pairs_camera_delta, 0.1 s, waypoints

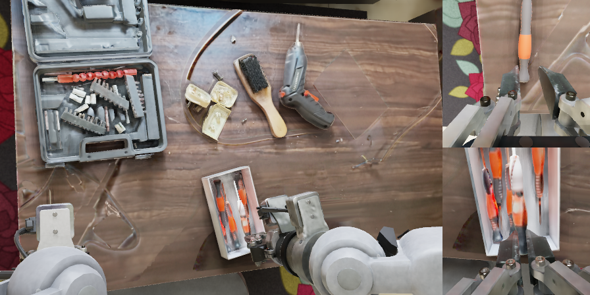R 52 165 875, -36 6 93, 90 -25 37, 10. L -270 170 775, -35 6 94, 94 -3 35, 21. Camera 867, 35 -6 -93

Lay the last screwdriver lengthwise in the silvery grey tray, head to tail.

R: position x=+4 y=-1 z=+31 rotation rx=-0.7 ry=+0.9 rz=+1.9 grip=-5 | L: position x=-9 y=+6 z=+20 rotation rx=-0.6 ry=-0.6 rz=+0.2 grip=+2
